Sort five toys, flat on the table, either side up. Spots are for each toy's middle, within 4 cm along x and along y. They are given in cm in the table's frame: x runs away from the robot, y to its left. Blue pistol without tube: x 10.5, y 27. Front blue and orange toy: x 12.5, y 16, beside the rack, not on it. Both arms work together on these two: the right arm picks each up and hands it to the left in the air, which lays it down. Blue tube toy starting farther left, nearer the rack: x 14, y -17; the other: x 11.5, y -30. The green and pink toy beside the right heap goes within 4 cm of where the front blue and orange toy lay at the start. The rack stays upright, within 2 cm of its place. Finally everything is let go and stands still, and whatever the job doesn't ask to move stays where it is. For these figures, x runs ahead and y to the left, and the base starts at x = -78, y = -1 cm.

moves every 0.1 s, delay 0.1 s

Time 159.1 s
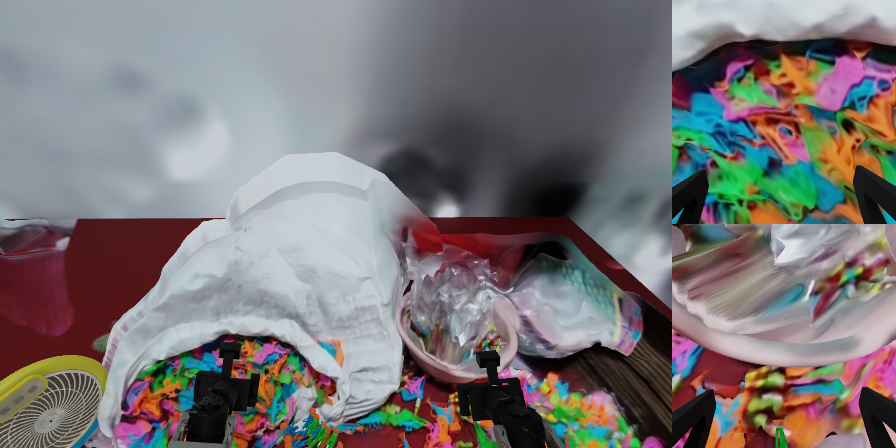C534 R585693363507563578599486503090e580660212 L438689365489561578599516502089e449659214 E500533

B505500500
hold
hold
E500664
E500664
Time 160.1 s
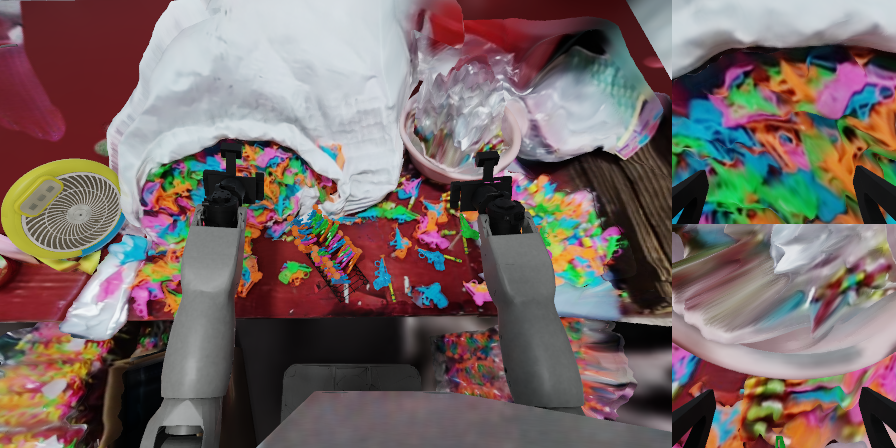C566 R591682362508563578599486502090e585648211 L443678366490561578599516501089e453648215 E500566

R498499493499495499494
R495500487497491499494
R494503472494482497500
R491507460492474495500
R490508449490467494500e585473475
R488509442488462493500e595463480
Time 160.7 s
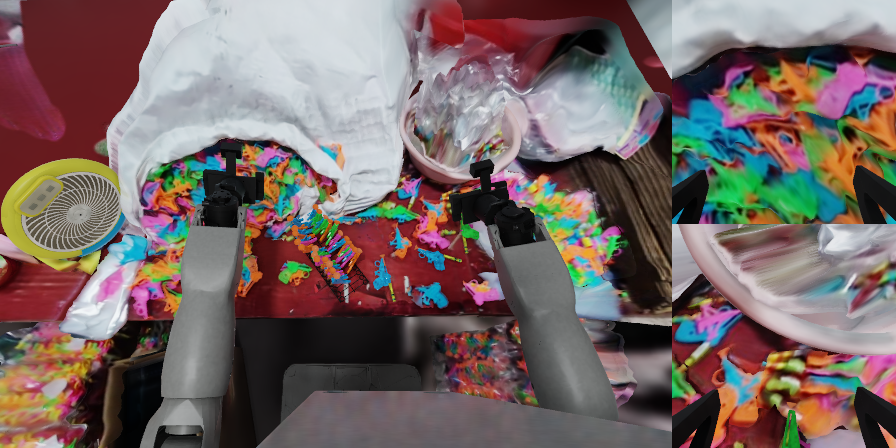C566 R586683354492567573596484525084e599645206 L443678366490561578599516501089e453648215 E500566

R485509434486457492500e602454486
R482510426485452491500e606445493
R481511418483447491500e607438501
R480513410482442490500e605432509
R481514402480439489500e601428518
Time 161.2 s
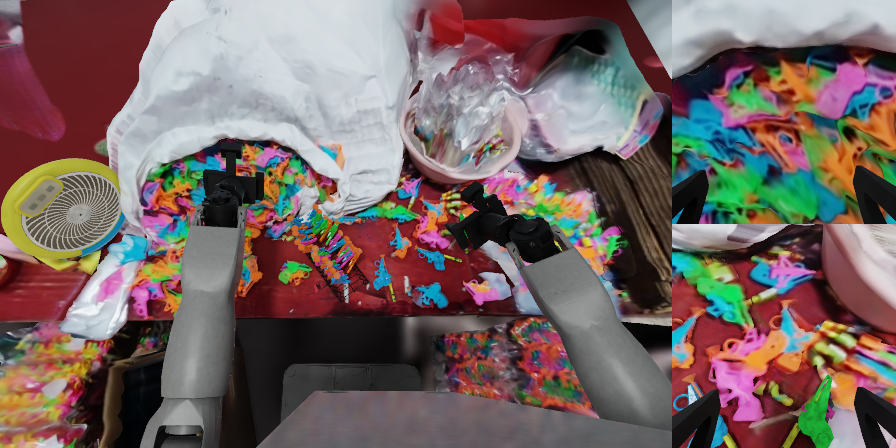C566 R580685338470576558578484561084e624636203 L443678366490561578599516501089e453648215 E500566

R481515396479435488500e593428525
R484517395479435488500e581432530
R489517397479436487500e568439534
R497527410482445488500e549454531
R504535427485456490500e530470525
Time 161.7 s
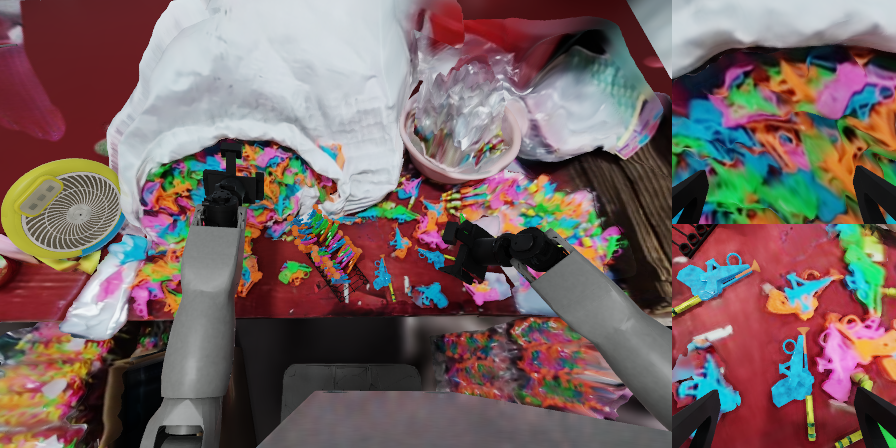C566 R570689317453584527537491592084e643623207 L443678366490561578599516501089e453648215 E500566

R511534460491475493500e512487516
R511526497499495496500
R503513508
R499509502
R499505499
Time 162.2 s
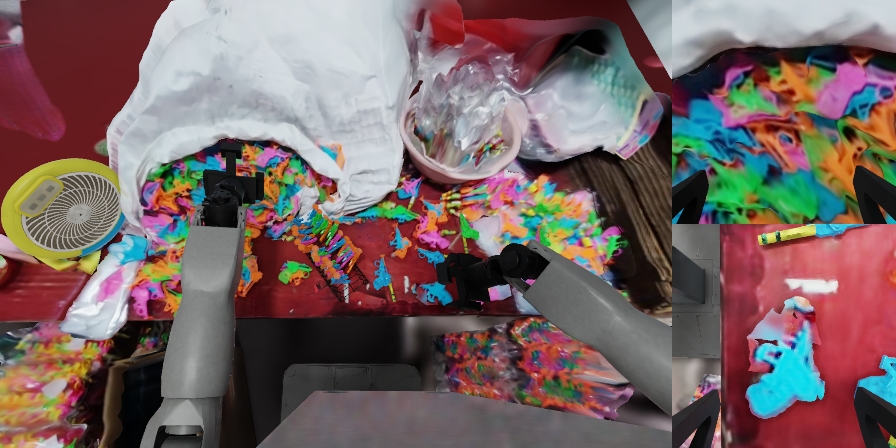C566 R571703299457590498499502600084e649617214 L443678366490561578599516501089e453648215 E500566

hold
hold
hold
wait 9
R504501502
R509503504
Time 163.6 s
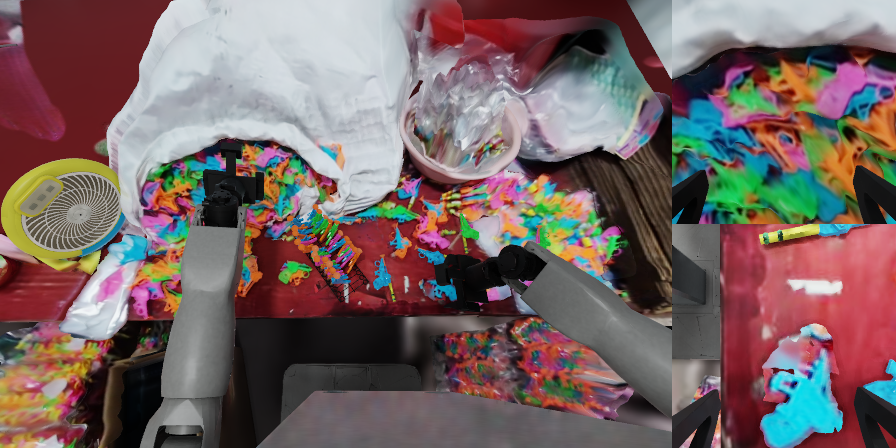C566 R571705299456590497499502600084e648618214 L443678366490561578599516501089e453648215 E500566

R515507506
R517508507
R514509506
R510510504
R504510501
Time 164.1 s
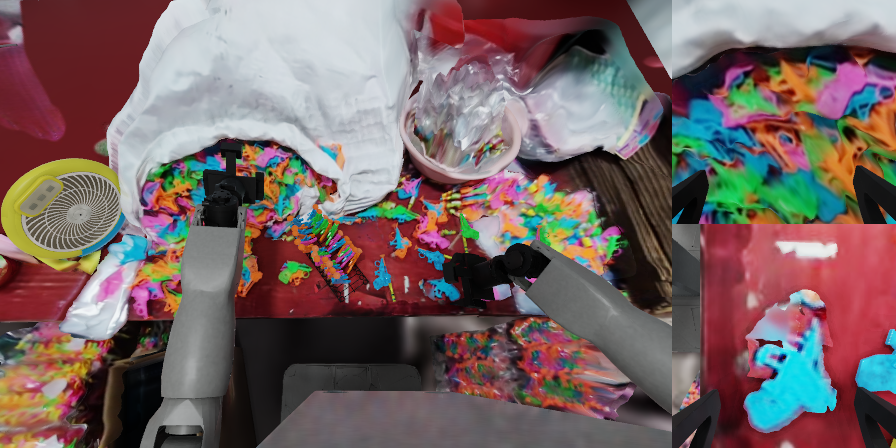C566 R578709301457590498499502600084e648618215 L443678366490561578599516501089e453648215 E500566

R501509500
R498505499
R498503499
hold
hold
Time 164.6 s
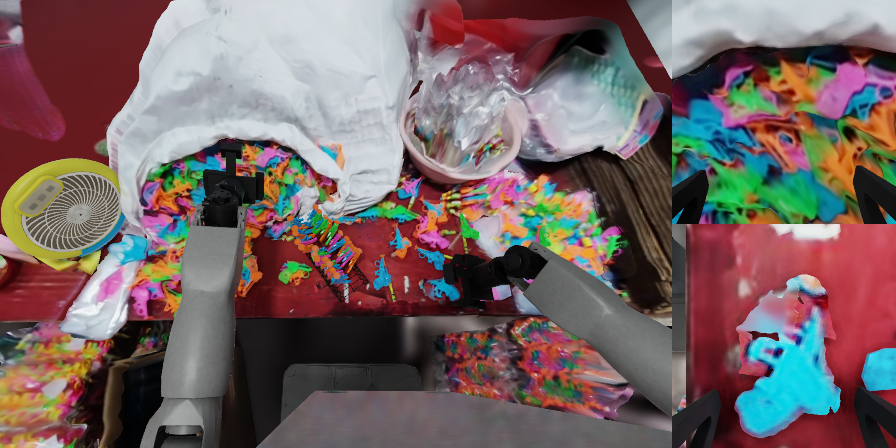C566 R578713302456590498499502600084e647619215 L443678366490561578599516501089e453648215 E500566

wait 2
R500501500
R500502500
R500502500
R500501499
hold
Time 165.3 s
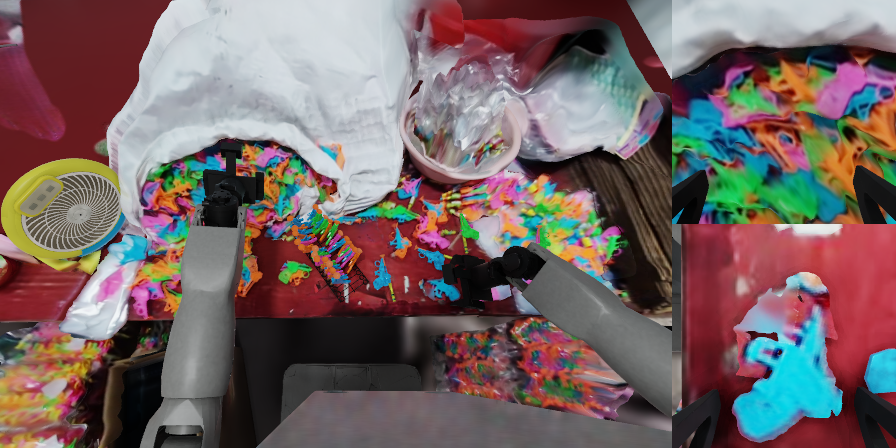C566 R578714301456590498499502600084e646620215 L443678366490561578599516501089e453648215 E500566

hold
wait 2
R499499500499500500495
R499500500500500500495
R500500500500501500492
R500499499500500500492
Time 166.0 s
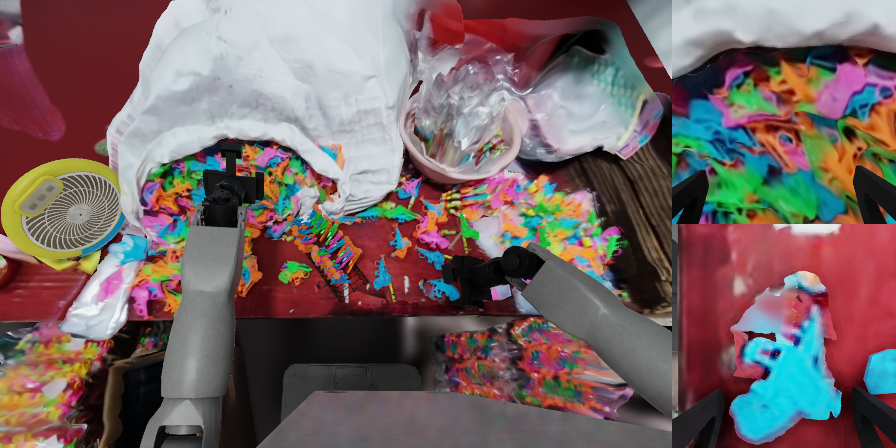C566 R578714302456590498499502600078e646620215 L443678366490561578599516501089e453648215 E500566

R500499500500500500492
R500499500500500500492
R500499500500500500492
R500499500500500500492
R501499501500501500495
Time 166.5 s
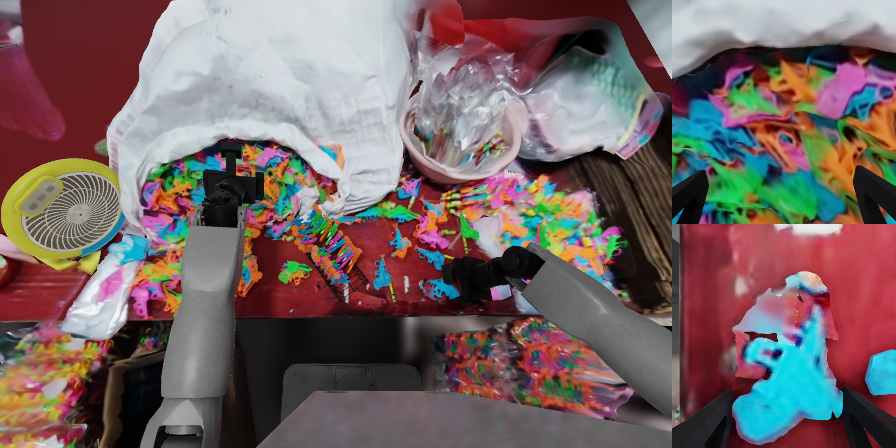C566 R578714302456590497499503600067e646620215 L443678366490561578599516501089e453648215 E500566

R501492500500500500495 L504496498501503499492
R501485500500500500506 L509493495501505497493
R502467500 L519484489502511494500
R505454500 L526479483503516492500
R501440502499500505500 L535473477505522490500
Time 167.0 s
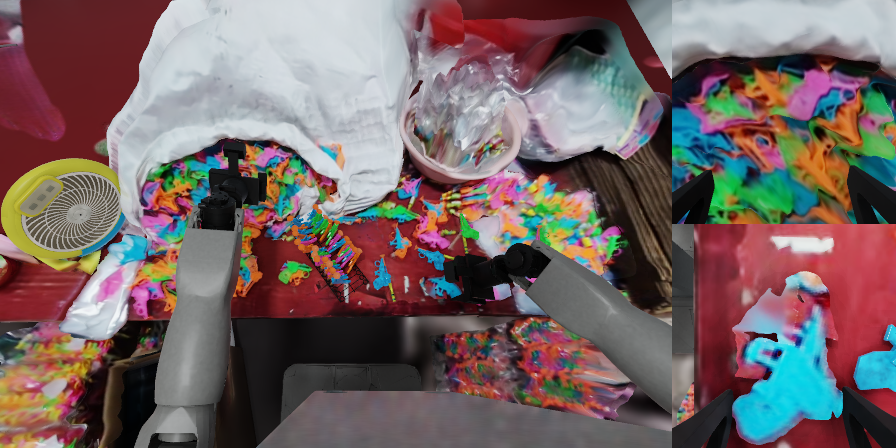C566 R578707302456590498500502600067e648618215 L450674364504560580599508489081e449648212 E500566

R495434502498500511500 L541472472506526489500
R481448504497501523500 L546474468506528488500
R469466505496502532500 L547477467506528488500
R462482505495503535500 L549482467506528487500
R458487503495502536500 L551485467506528487500
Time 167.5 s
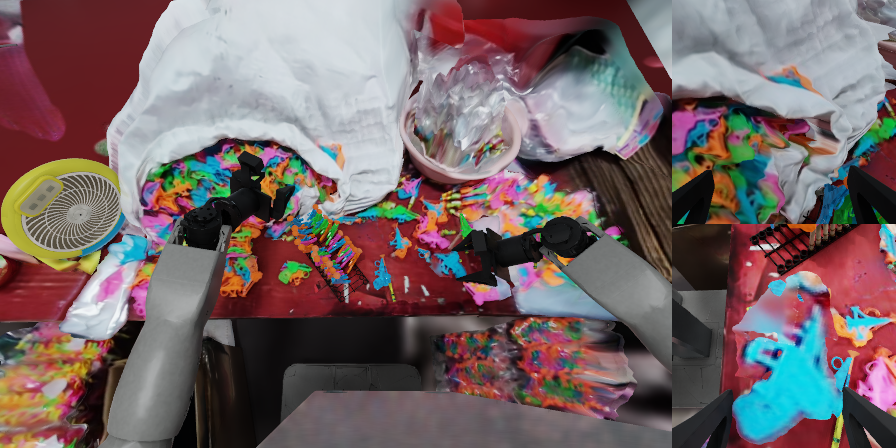C566 R570681307427568498502505600067e651614213 L475661350554544572582490444081e434644203 E500566

R459485508495502537500 L551491467506527487500
R463484512496503535500 L551495468506527487500
R476489509498502522500 L528499483503515493500
R476488509498502521500 L528497486503515493500
R485488506499500516500 L517497491503510495500
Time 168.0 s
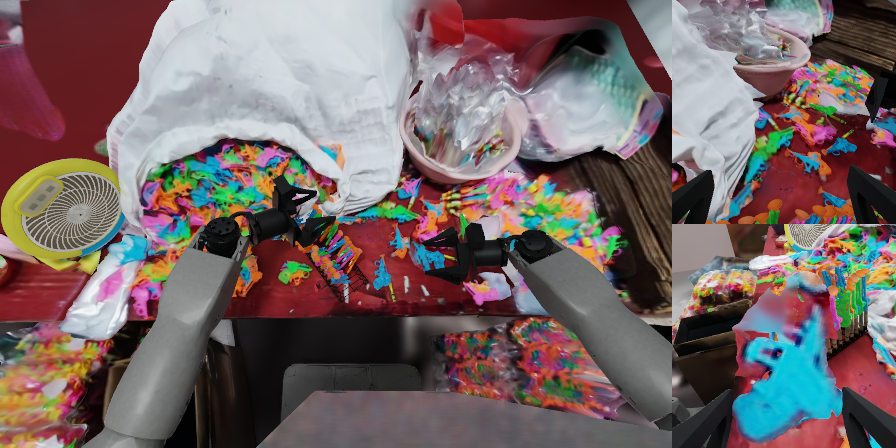C566 R553676310402519499501512599067e634630213 L499658334587524543548483414081e429642204 E500566

R480488511498502520500 L531499483503515493500
R482488505499500517500 L519499488502510495500
R477488509498502521500 L528500485503513493500
R471484508498501527500 L534497482505517491500
R472485511498502527500 L536498482504518491500
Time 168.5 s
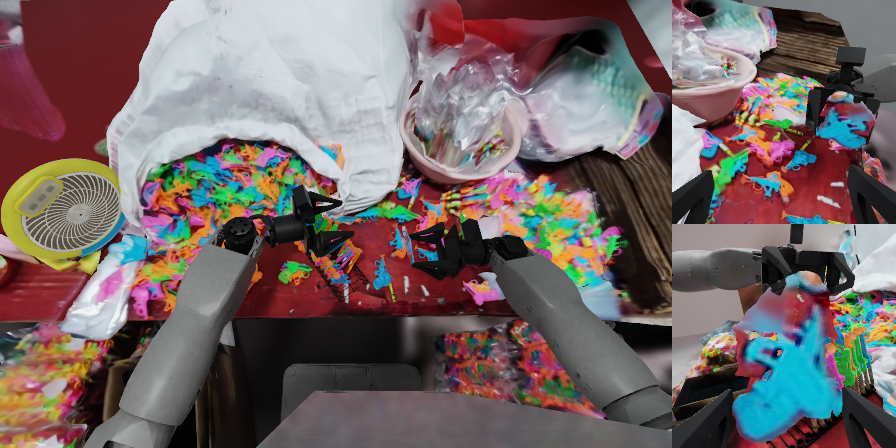C566 R541673312401485502499516599067e618639213 L509659323597512521523484404081e427644207 E500566

R473487508498501523500 L530496486503514492500
R482490506499501515500 L517496494502508495500
R490492504500501509500 L511497497501505497500
R498494503500500505500e501498506 L505497499501503498500
R502496502e506496506 L502497500
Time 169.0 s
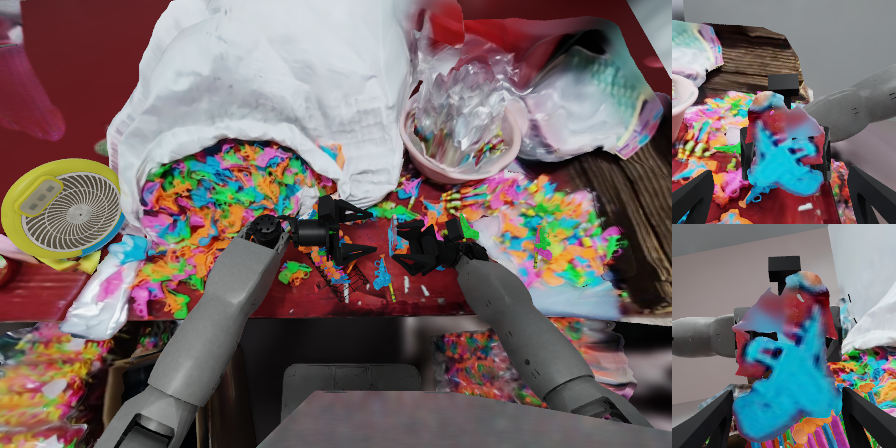C566 R531669314409458505497518598067e601645216 L521659317600502503503486401081e431646213 E500566

R504497501 L501497500
R504496501 L501498500
R502497500 L500498500
R501497500 L500498500
R501497500
R501497500
R501498499
R501498500
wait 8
L506498499500500501500
L511498499
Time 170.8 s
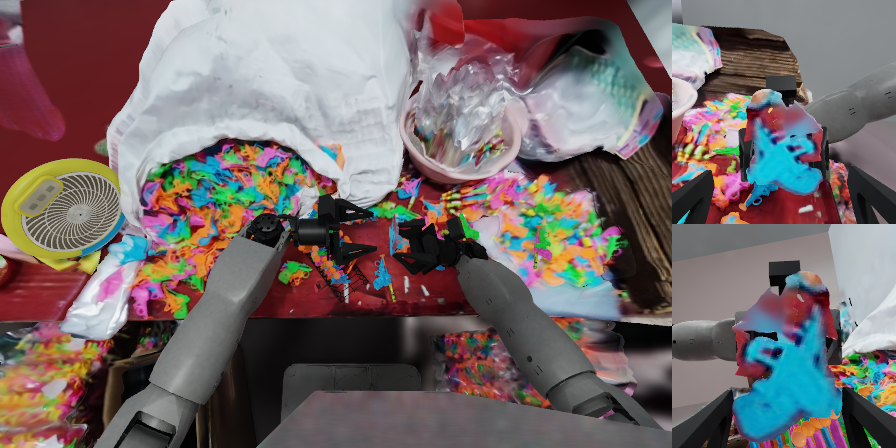C566 R532668315410456505496518598067e603645218 L521659317600501502502486401081e432646214 E500566

L518498498499500502500
L521497499
L519496499
L516497501500500501500
L512499501
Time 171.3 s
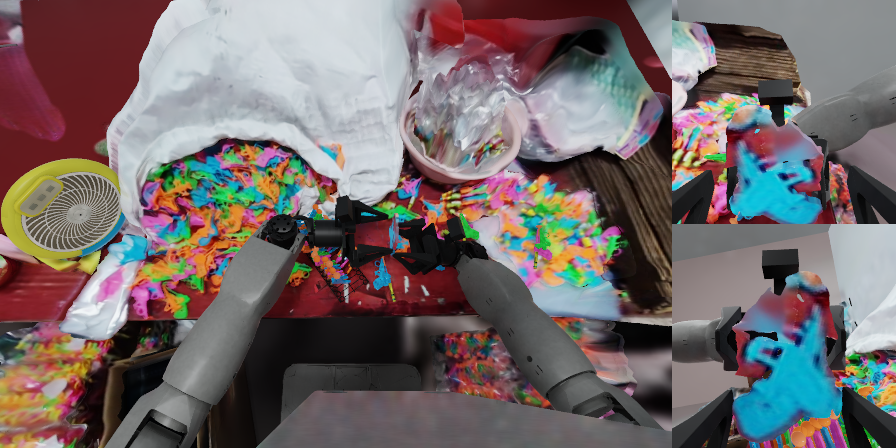C566 R532668315410456505496518598067e603645218 L530659316600502501501485401081e435647215 E500566

L510499502
L507499502
L505499501
hold
hold
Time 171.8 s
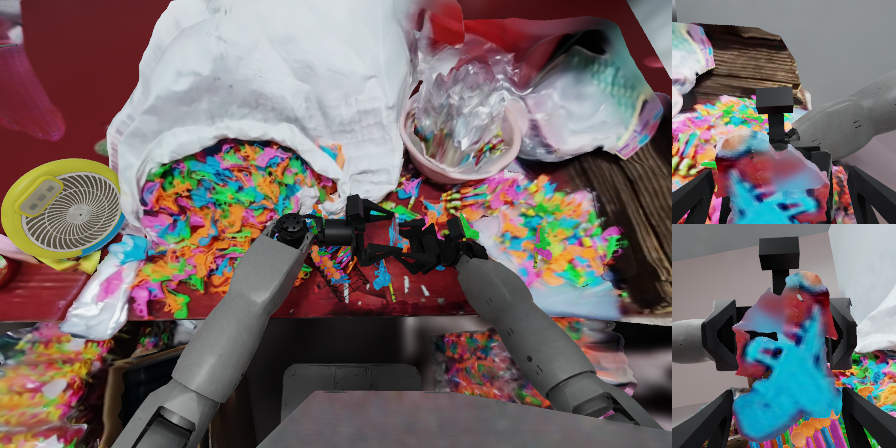C566 R532668315410456505496518598067e603645218 L534658316600502501501486401081e438647216 E500566

hold
hold
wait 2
L500500501500500501495
L500501502500500500495
L500500501500500500492
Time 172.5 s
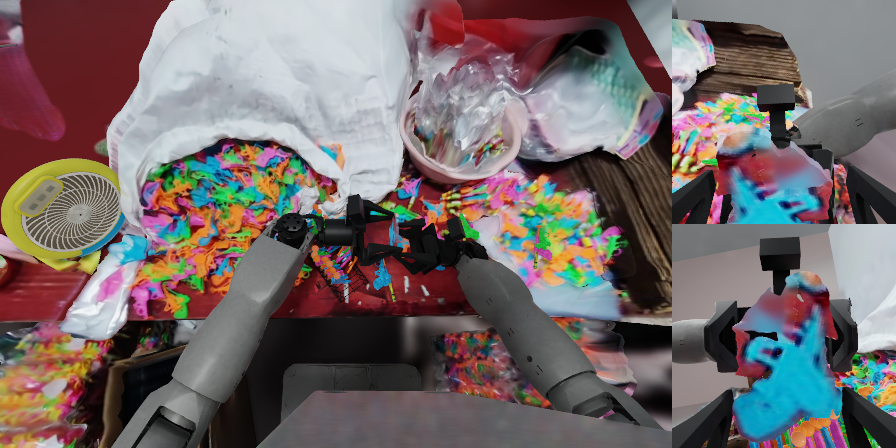C566 R532668315410456505496518598067e603645218 L534659316600503501502486401079e438647216 E500566

L499499501500500500492
L500498500500500500492
L500499500500500500492
L500498500501500500492
L500498500500500500492
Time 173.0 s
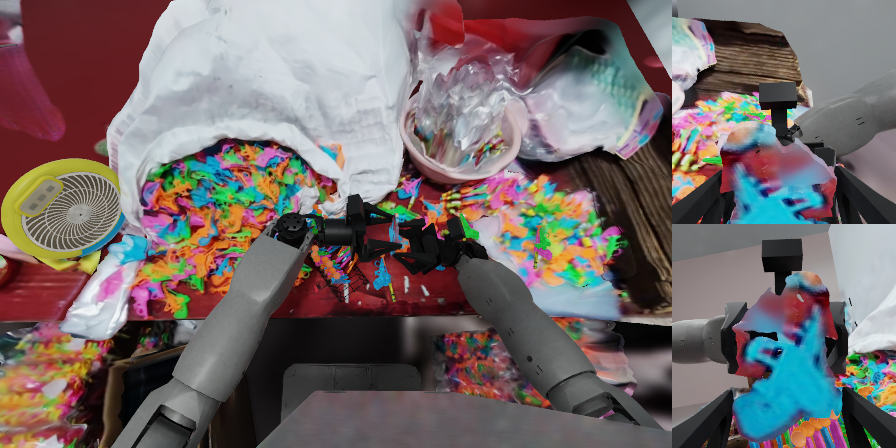C566 R532668315410456505496518598067e603645218 L534660317600504501502485401064e438647216 E500566

L499499500500500500492
L500499500500500500495
L500499500500500500495
R500499500500500500514 L500498500500500500506
R500499500500500500513
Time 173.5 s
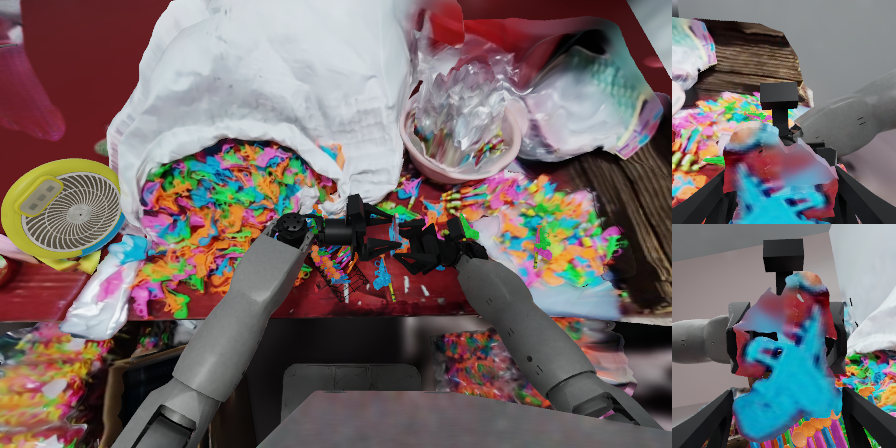C566 R532668315410456504496518598069e603644218 L534660317600504502502485401061e438647216 E500566

R509504499500500497508 L490499499
R517508499500500495500e520491504 L480499499
R525515501500500482500e542482502 L459501493498498509500
R530518503500500470500 L444503487497496517500
R524509502501499478500 L458504488498498514500
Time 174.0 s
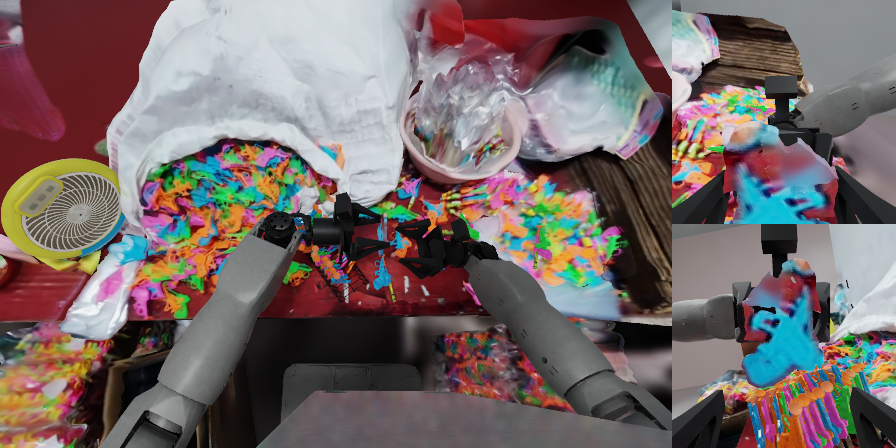C566 R537673315405470505499519598078e611641218 L525659316599510503505484401061e432646214 E500566

R521508501501499476500e537479499 L460506486497498515500
R507508498500499483500 L475503488497498512500
R509506496500497480500 L464500483497498516500
R509508499499499485500 L468505488497498514500
R514508498500498478500 L459504484497498517500
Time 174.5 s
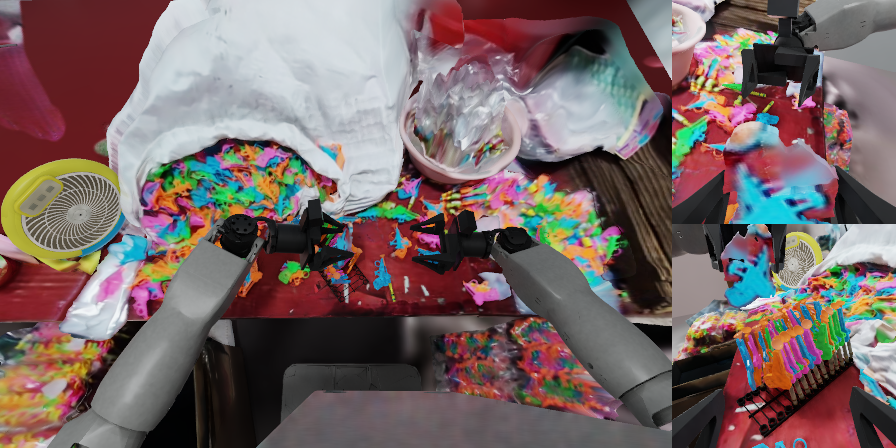C566 R544678316400507504505518598078e627633218 L506661311593535507513482403061e414639207 E500566

R511505503500500485500 L469503488497498513500
R513505500500498479500 L462502483496497516500
R510506501500500485500 L470503489497497513500
R512506498501498478500 L461503484496498517500
R511505502500500484500 L470504488497498513500
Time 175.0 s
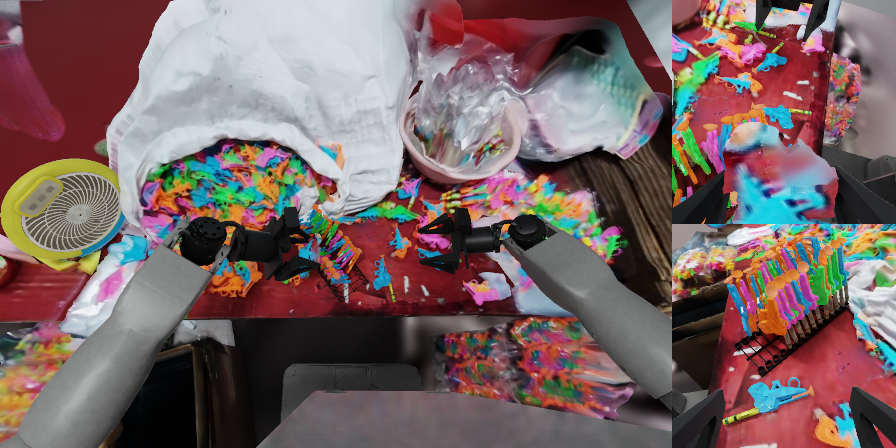C566 R550682316408539503510516598078e637626220 L489662305581558509523482404061e399629202 E500566

R513505501500499479500 L457503484497497519500
R519511504500500470500 L444512480495495527500
R520512502500498464500 L433518474493495533500
R522507507501498465500 L435531477493494535500e463460503
R522507509502499464500 L443542478492494536500e476472510
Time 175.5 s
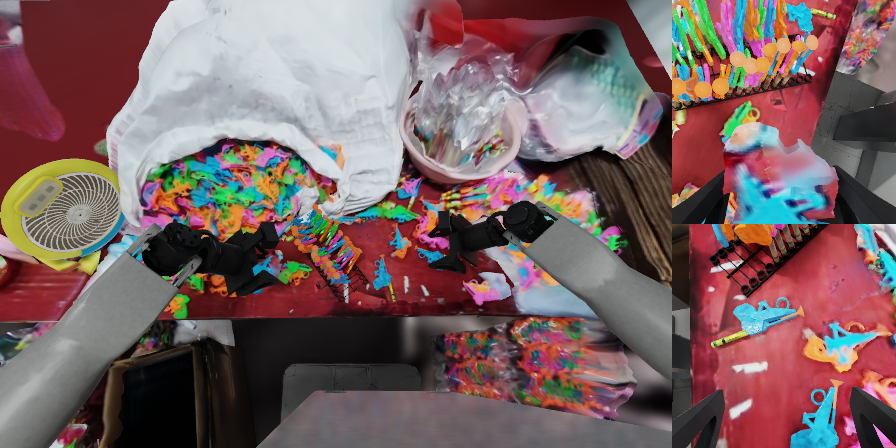C566 R559690316439579500515512598078e643619225 L465669298550586509538487408061e385617200 E500566

R519507508502499466500 L464550482493495530500
R516507506501499469500 L480550493495495524500
R514513508500499473500 L486557496496494523500e601580460
R511516509501499477500 L488572486493493524500e601573464
R506520509501500487500e483510511 L490575482492493521500e597563466
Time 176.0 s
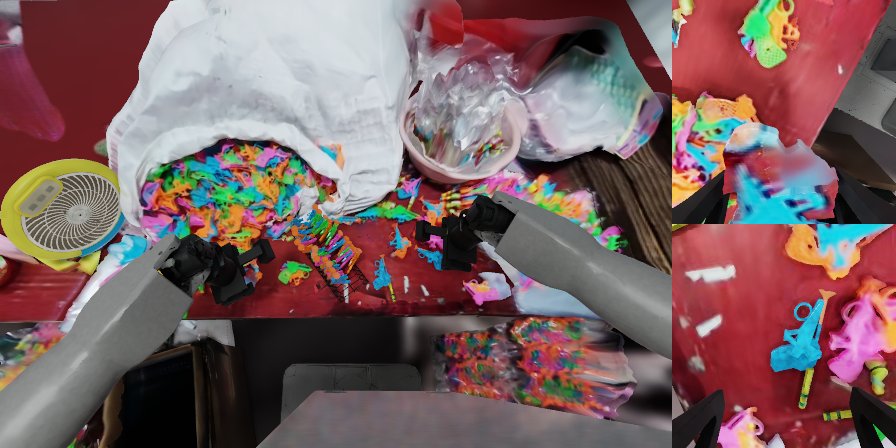C566 R569697317492600500516502599078e643616238 L451683295516598507544499410061e389620198 E500566

R502522506501500496500e484515498 L492571485493493517500e592555470
R500522499 L495560487494494513500e583545474
R499519491 L499550487495495509500e574536477
R500509495 L502536487495497506500e556525482
R500502499 L505523489496498503500e538515488
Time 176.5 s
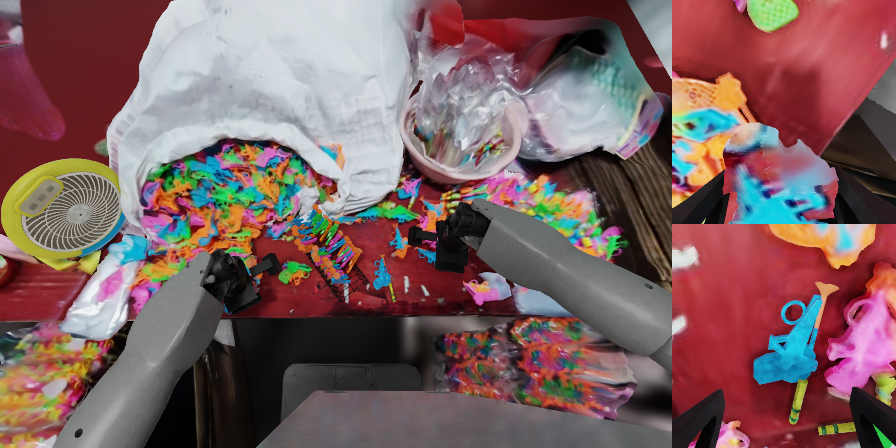C566 R570706318500600500516500599078e637620240 L447700293500600503548503412061e410635190 E500566

L507511493e519506494
L503502497
L498499500
L498498500
L499498500
L499498500
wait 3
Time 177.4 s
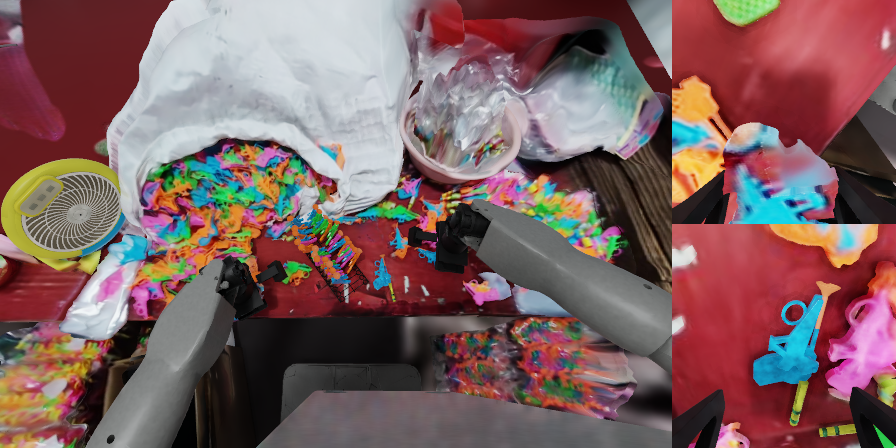C566 R570706318500600500517500599078e637621240 L449705291499600500550501413061e420639187 E500566

R500505499500504500495 L501503499
R500510497500507500495 L502508498
R499516493499507500492 L504511498e529508491
R498519490498505500492 L506514497500499499500e538511489
R499516493498503500493e487512489 L511514495e537509490
R499511497e488511490 L513514493
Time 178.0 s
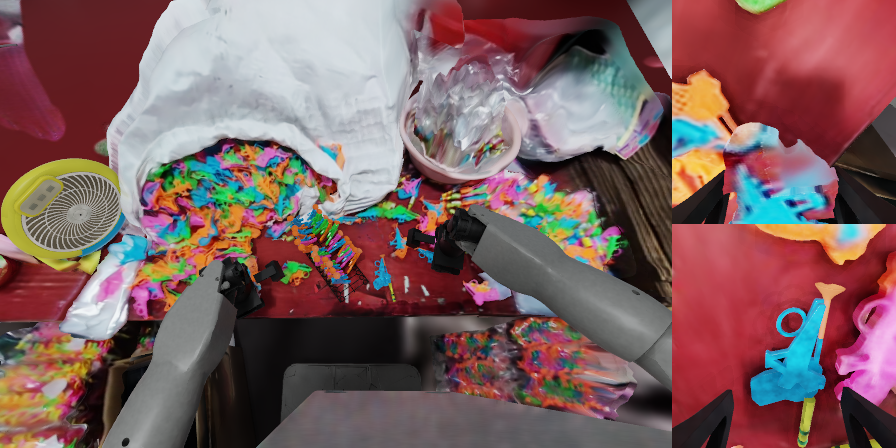C566 R570712318500600501525499597066e634624238 L448709291498600502550503413061e427641186 E500566

R498508497 L506510496
R497507493 L499507500e521504497
R498503495 L500504500e524504497
R499503495 L507503498
R499503495e495504493 L511502496
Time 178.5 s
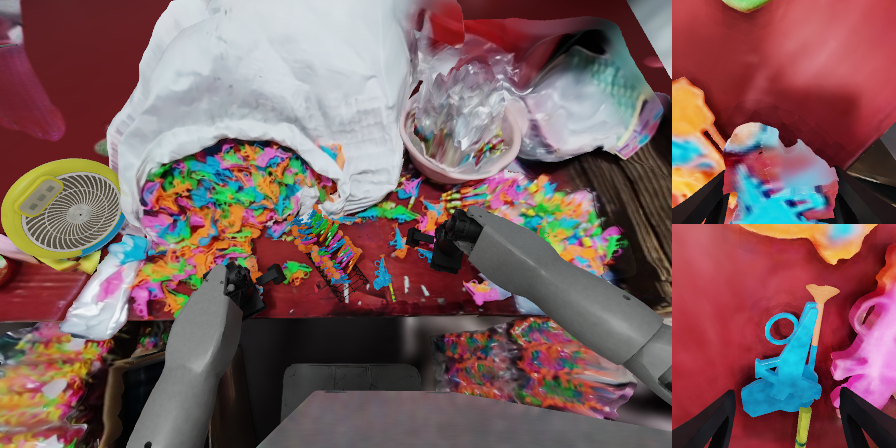C566 R571714319500600501526499596064e631627236 L448713291497600502550503413061e436643184 E500566

R499503494e495504493 L503501498e507500499
R498504493 Le506500499
R498502494 L502500499
R499502494 L503500498
R499502494
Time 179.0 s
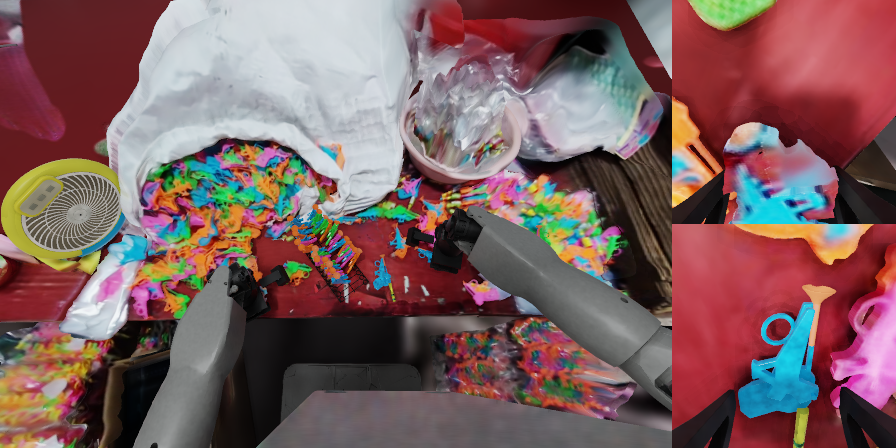C566 R571714320501600502527498596064e630628235 L449713290499600501550502413061e438644183 E500566

R499502494
R499502494
R499502494
R499502494
R499502494
R499502494
R499502494
R499496493
R498491492
R497494489
R499498491499500500500
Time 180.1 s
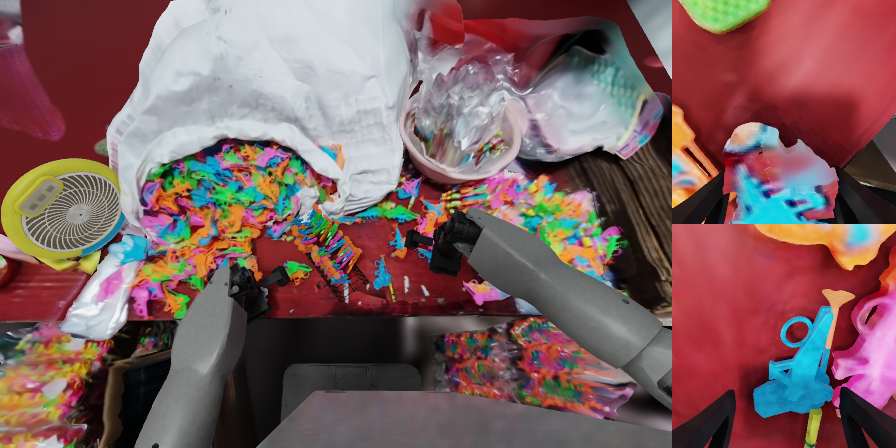C566 R569714317500600500526500597064e630628234 L450713290499600501550501413061e438644183 E500566

R501504496e491508488
R501506499e487511488
R498506500
R496504497
hold
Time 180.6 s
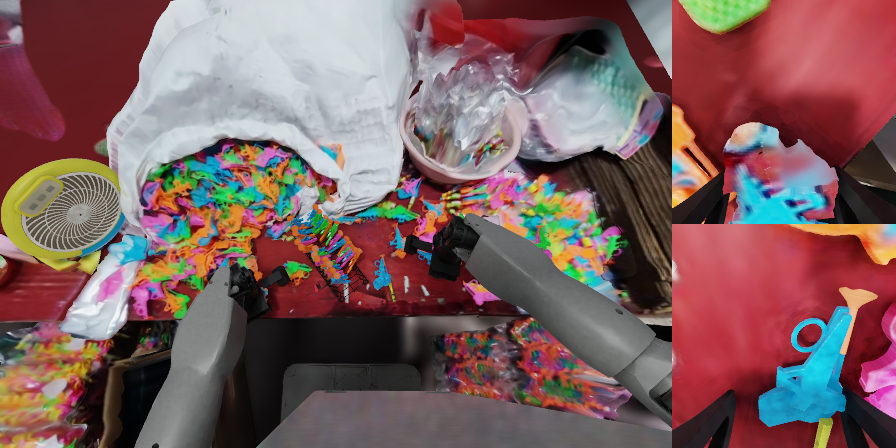C566 R570716315500600499526501597064e628630231 L450713290499600501550501413061e438644183 E500566

Re495503496
Re495503496
hold
hold
hold
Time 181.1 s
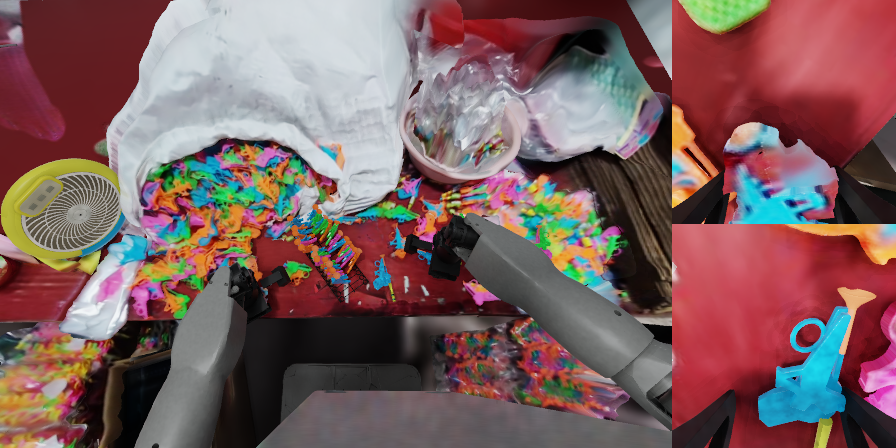C566 R570716315500600499527501596064e627631230 L450713290499600501550501413061e438644183 E500566

R500500501500500500460 L501499499500499500490
R500499501500500500460 L501499499
R501492500500500500460 L502499498
R501484500500499500460e500500493 L501498497e515501496
R505474493500488500460e513492492 L501498497e518501496
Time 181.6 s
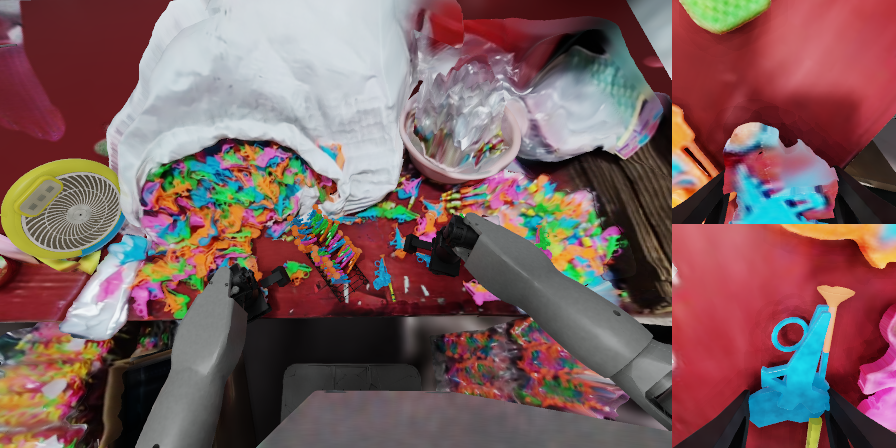C566 R569715314500600498526502597046e628631230 L450713290499600501550502413061e439644183 E500566

R508469487501478501460 L504499498
R513477480500470500490 L505498499
R519486483502468499490 L502498500
R519490484502468499490 L500497501e510500500
R516492481501467499490 L500497501e511500500
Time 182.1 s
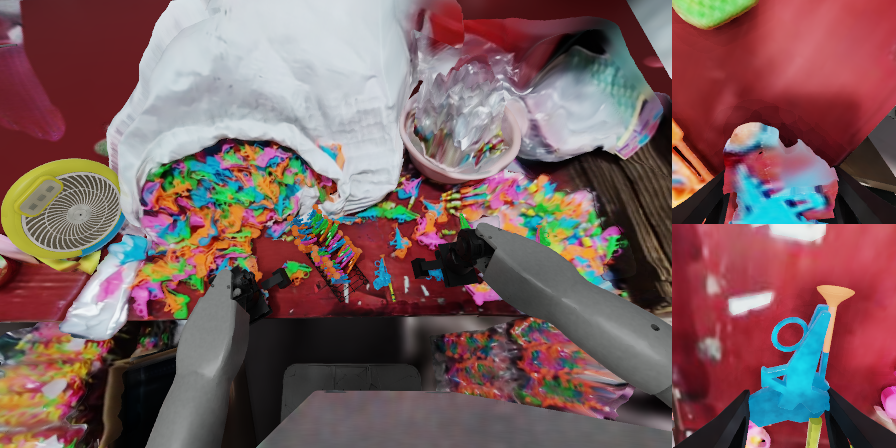C566 R572708305499600497480502598046e638623227 L450714289499600501551501414061e444645181 E500566

R515493482501468499490 L502498501
R515492486502470500490 L501498501
R514494488502473500490 L498498501
R514496489502475499490 L498498501
R511503491501479499490 L499498501e510500500
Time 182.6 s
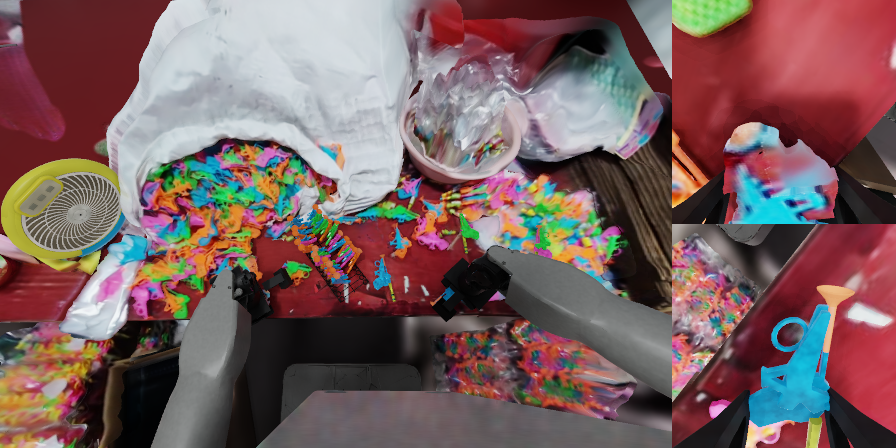C566 R578709294499600497431501573046e649614225 L451714289500600501551501414061e446645181 E500566

R508508493501483499490 L499498501e510500500
R505512499502490499490 L503499500
R505513502501496499490 L501499500
R503509505
R500504506
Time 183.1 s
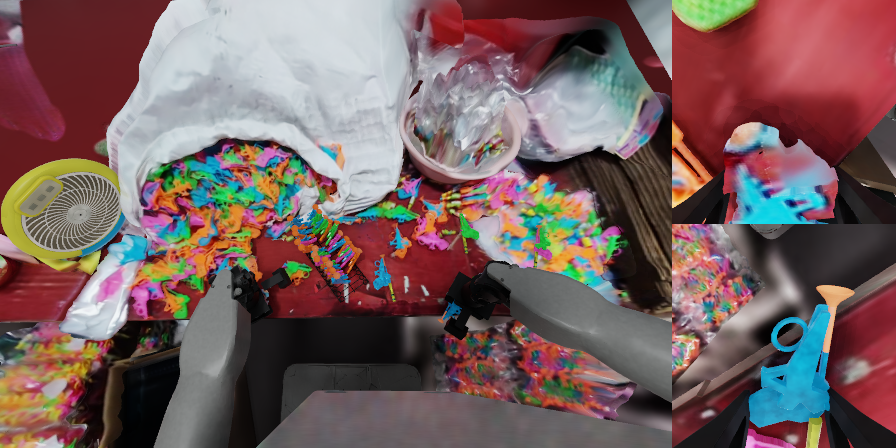C566 R580715290500600497418502557045e650612224 L451714289499600501551501414061e448645181 E500566

R500500505
R501499504
R502499504
R502499503
R502499503
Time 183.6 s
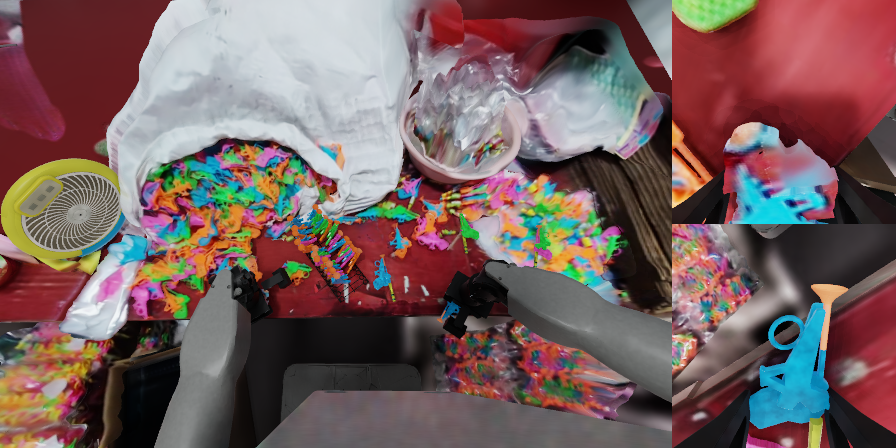C566 R580716290500600497417501556045e650613225 L451714289499600501551501414061e449645181 E500566

R501499503
R501499503
R501498503
R501498503
R501499503
R501499503
R501498502
R502498502
R503497503501496500490 L500498500500500500514
R504495503501493500490 L501498500500500500513
R505495503501491500490 L500490500500500500510
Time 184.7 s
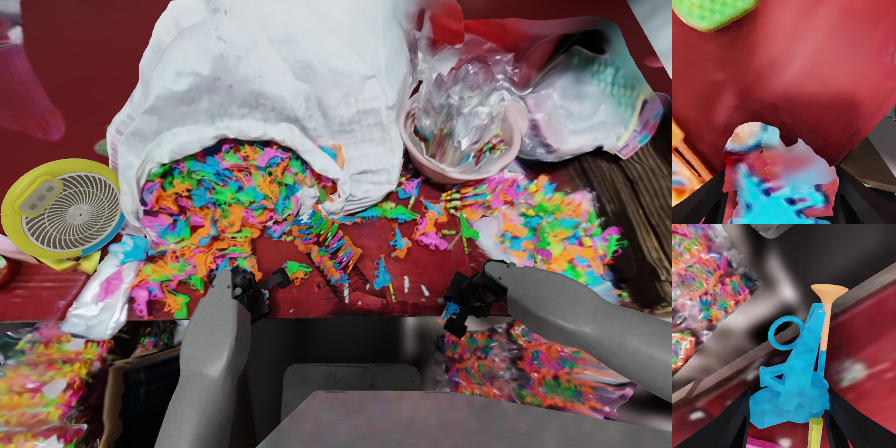C566 R580716290499600497415501553045e650613225 L451714289499600500551501414067e448645181 E500566

R506496502501490499490 L500481501
R507497504501491499490 L500460504502504497500
R508497504500493499490 L499444507503507493500
R507497504500496498490 L497438514506513487500
R508498504501497498490 L498440519509518482500
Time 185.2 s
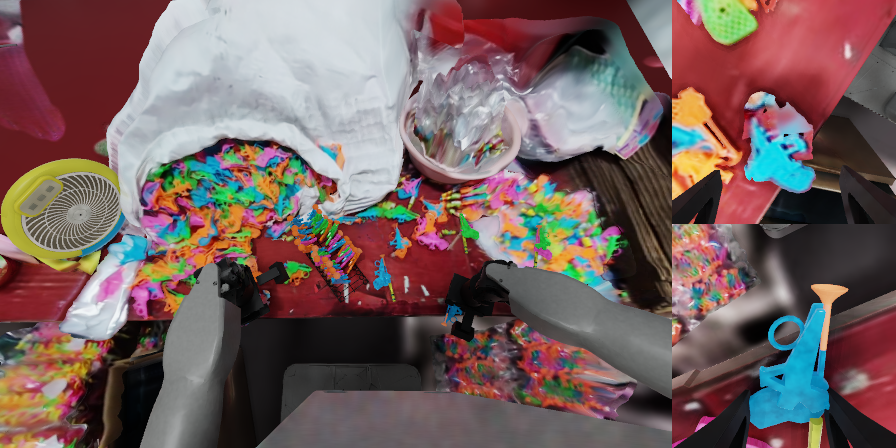C566 R580716290498600497408500540045e651611226 L452698290508600502544499410072e443644181 E500566

R507498504 L500451516508517482500e455491511
R507498504 L500460515506515486500e451489513
R507498504 L498471510504512490500e454488512
R507498504 L494479509503507495500
R507498504 L496489504502503498500
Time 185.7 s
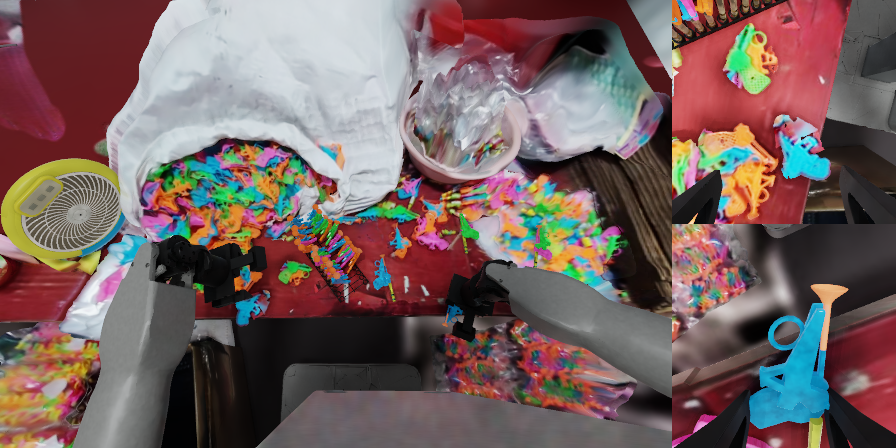C566 R580716290498600497407500538045e651611226 L452678296535594507521499402072e427641185 E500566

R507498504 L503495501e490495501
R507498504 L502497500e491495501
R507498504 L500498500
R507498504 L499497500
R507498504 L500498500
